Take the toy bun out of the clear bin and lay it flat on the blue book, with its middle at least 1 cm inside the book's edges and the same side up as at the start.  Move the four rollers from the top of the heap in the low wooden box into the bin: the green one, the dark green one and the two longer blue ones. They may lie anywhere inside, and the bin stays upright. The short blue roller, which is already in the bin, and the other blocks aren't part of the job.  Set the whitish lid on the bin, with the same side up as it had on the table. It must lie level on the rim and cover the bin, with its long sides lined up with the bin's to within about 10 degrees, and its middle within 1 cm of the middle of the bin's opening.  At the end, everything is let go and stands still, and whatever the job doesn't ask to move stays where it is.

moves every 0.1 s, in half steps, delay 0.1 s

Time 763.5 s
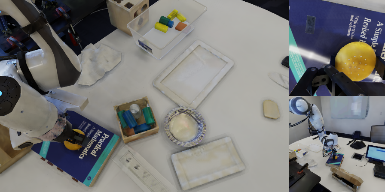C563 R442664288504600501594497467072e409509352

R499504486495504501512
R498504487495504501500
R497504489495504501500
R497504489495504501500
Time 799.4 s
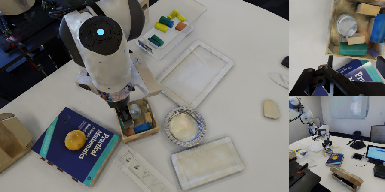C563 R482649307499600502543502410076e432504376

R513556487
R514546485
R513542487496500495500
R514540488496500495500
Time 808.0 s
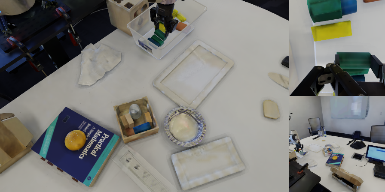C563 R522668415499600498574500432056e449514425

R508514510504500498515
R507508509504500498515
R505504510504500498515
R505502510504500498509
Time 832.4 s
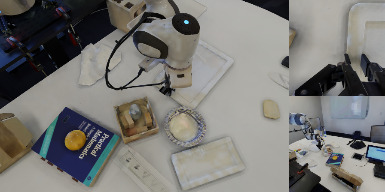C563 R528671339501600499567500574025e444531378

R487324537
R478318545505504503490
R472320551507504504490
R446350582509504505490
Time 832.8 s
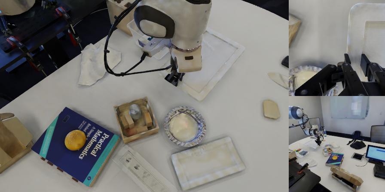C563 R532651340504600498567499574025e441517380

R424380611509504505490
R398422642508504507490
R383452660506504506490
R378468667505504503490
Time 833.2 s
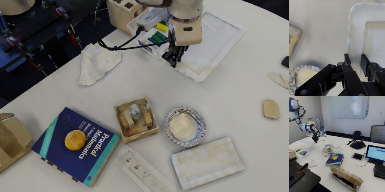C563 R527638353503600499567499574025e436502386

R375474665503504502490
R375472661
R377468655
R389470634
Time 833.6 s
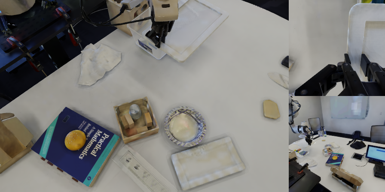C563 R514639376502600501567498574025e432493394

R400474612
R420490578
R437506551
R456510527
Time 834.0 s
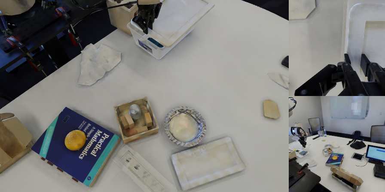C563 R504641392502600502567498574025e430487401

R467512513
R478510505
R484508504
R485500505
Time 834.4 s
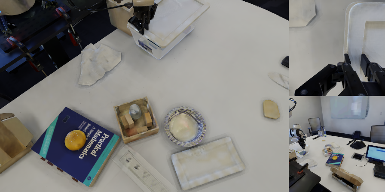C563 R501644394502600501567498574024e431488402

R487494506
R489488507
R490486505
R490486505
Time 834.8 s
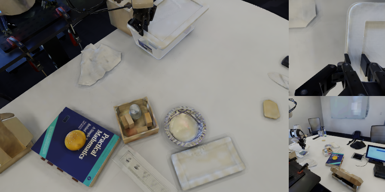C563 R500645394502600501568498574024e431489401

R490486505
R490486505
R491488504
R492488502
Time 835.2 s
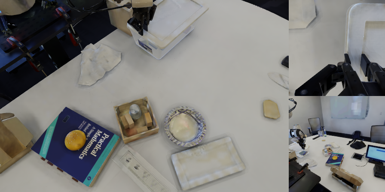C563 R500645395502600501568498573024e431488402

R495492501
R496496502
hold
hold
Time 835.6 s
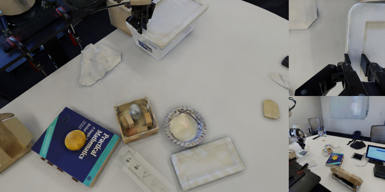C563 R499643395502600501568498573024e430487402

hold
hold
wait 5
R501502498502500501520
R501502498502500501520
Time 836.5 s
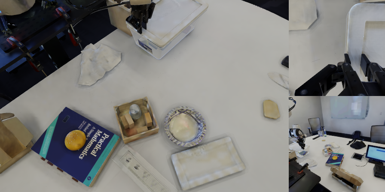C563 R499643395502600501568498573024e430487402

R501502498502500501520
R501504498502500501512
R502504497
R501504498
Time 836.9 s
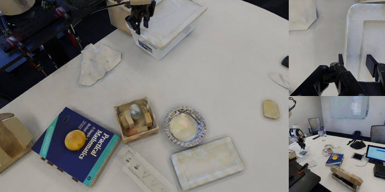C563 R499643395502600501568498573045e429487402

hold
hold
hold
hold
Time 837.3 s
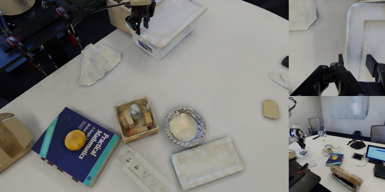C563 R499643395502600501568498573045e430487401

hold
hold
R500482500
R500464500
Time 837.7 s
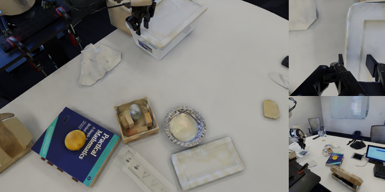C563 R499644395502600502568498573045e430487401

R498426499499500502540
R497392498497500501540
R494364499497500501540
R490352501497500501531
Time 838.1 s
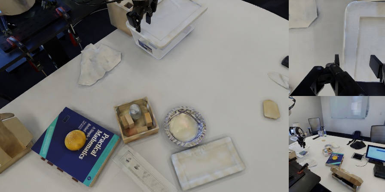C563 R501635395500600501568499573065e424483403

R482368503497500501523
R477390503497502501514
R473424502499502502506
R473448502
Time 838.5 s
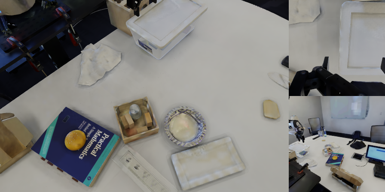C563 R502617394500600500568500573088e415475406

R475466503
R479476504
R481484505
R482488503
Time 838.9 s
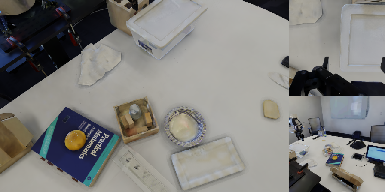C563 R501614395499600500568500573088e412473407

R482490503
R483490501
R483490501
R485490502
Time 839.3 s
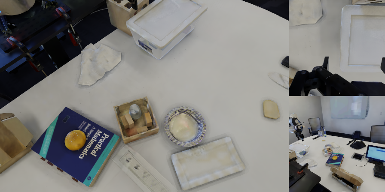C563 R501614395499600500568500573088e411473407

R489492503
R495494501
hold
hold
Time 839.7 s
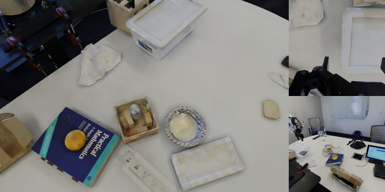C563 R499612395499600500568500573088e409472407

R504504500
R504504500
R504504500
R504504500
R504504500
R504504500
R504504500
R504504500
R504504500
R505504499
R505502499
R505502499
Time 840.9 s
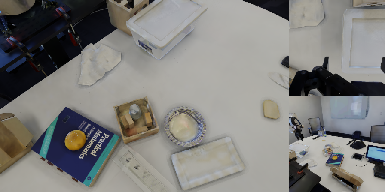C563 R498612395499600500568501573088e409471407

R505500499
R505500499
R505500499
hold
hold
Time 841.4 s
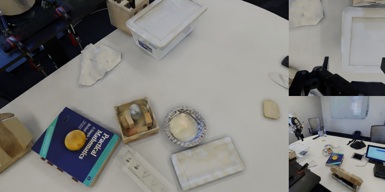C563 R499612395499600500568500573088e409472407

done
